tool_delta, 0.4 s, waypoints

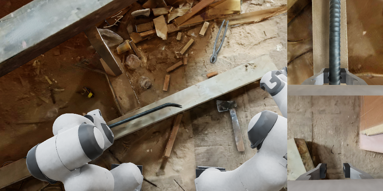R 584 1162 284, 0 100 -2, 7 -2 -100, 33. L -349 1221 116, 1 100 -1, -34 1 94, 20. Camera 1317, -10 97 24, 99 10 0

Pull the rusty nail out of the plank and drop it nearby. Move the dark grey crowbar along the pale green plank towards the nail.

R500500500500500500501 L332500497492500496489
